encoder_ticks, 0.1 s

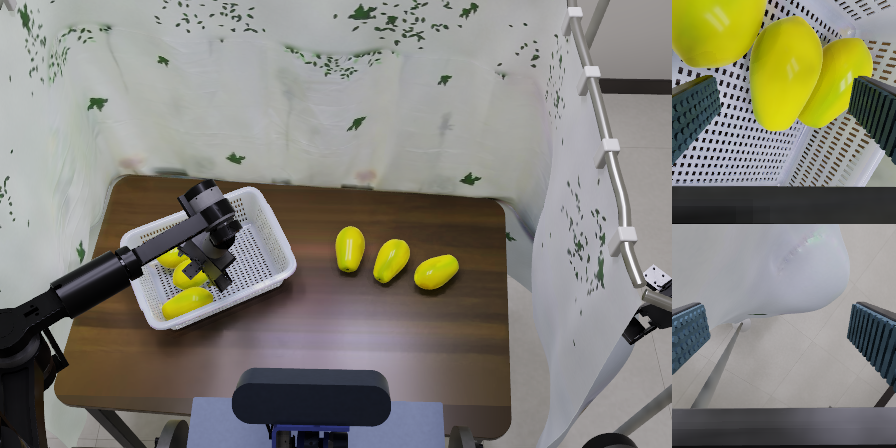R joints 50 -7 -114 99 121 -20, 299 -502 435, 30 -2 -95, 60 -78 20, 84. L joints 9 70 -69 123 -89 -12, 541 293 100, 28 34 -90, 56 70 44, 82. Camera -182 -27 1434, 53 1 -85, 2 -100 0
2612,1970,753,3176,3425,1819,84,2154,2839,1259,3444,1038,1909,82

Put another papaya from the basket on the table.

2612,1970,753,3176,3425,1819,84,2185,2838,1284,3466,1072,1919,84
